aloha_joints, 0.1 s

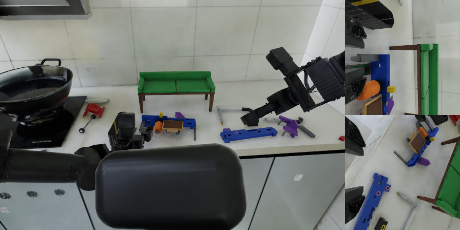R joints -133 -74 99 -106 -121 72 -16, 483 -278 173, 56 32 -77, 49 -87 0, 55. L joints -100 43 -123 -113 95 -21 55, 622 93 39, 95 -15 -27, -16 -99 0, 34. Camera -67 20 562, 83 -7 -55, -8 -100 0
[-1.740, 0.754, -2.144, -1.966, 1.661, -0.363, 0.962, 0.41, -2.326, -1.299, 1.737, -1.846, -2.117, 1.264, -0.271, 0.67]

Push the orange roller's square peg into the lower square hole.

[-1.728, 0.724, -2.134, -1.913, 1.679, -0.364, 0.938, 0.43, -2.326, -1.299, 1.737, -1.846, -2.117, 1.264, -0.271, 0.68]
